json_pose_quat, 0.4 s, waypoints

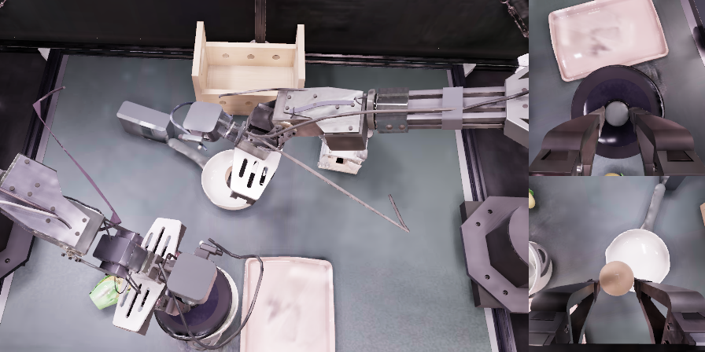R 83 15 121, 4 31 -95, 97 -23 -3, 39. L -108 84 120, -11 -42 -90, -96 26 -1, 25. Camera -248 -18 823, 43 0 -90, 3 -100 2
{"right": {"position": [0.083, 0.015, 0.121], "rotation": [0.112, -0.775, -0.611, -0.114], "gripper": 0.039}, "left": {"position": [-0.108, 0.084, 0.120], "rotation": [0.172, 0.591, -0.776, 0.137], "gripper": 0.025}}

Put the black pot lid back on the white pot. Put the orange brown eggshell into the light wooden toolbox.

{"right": {"position": [0.222, 0.033, 0.124], "rotation": [0.043, -0.919, -0.346, -0.183], "gripper": 0.028}, "left": {"position": [-0.104, 0.074, 0.101], "rotation": [0.163, 0.599, -0.774, 0.123], "gripper": 0.013}}
